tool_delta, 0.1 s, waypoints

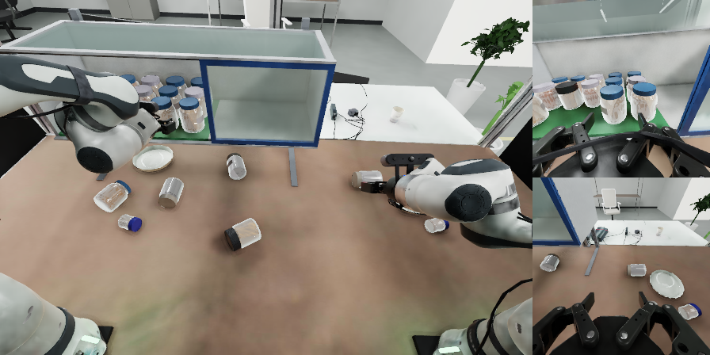R 372 562 543, 2 66 75, 100 -4 1, 88. L -353 473 742, 2 30 95, 100 6 -4, 87. Camera 822, 2 71 71, 100 -3 0

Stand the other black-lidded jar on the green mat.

R500500500499501500500 L468537463494491513501
